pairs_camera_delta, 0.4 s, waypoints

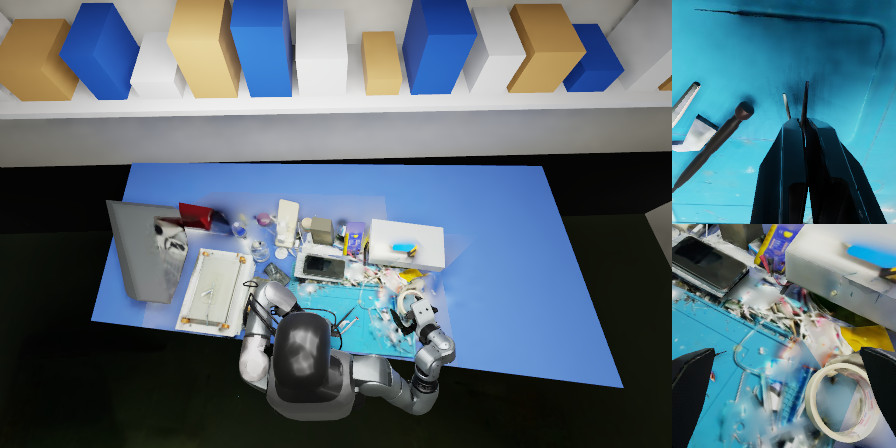R 207 243 940, -39 -44 81, 90 -36 23, 82. L -46 358 1080, -3 33 94, -99 -10 1, 3. Camera 1157, 2 -41 -91

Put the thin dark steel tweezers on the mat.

L: position x=+3 y=-2 z=-1 rotation rx=+0.1 ry=+0.6 rz=+0.4 grip=-3
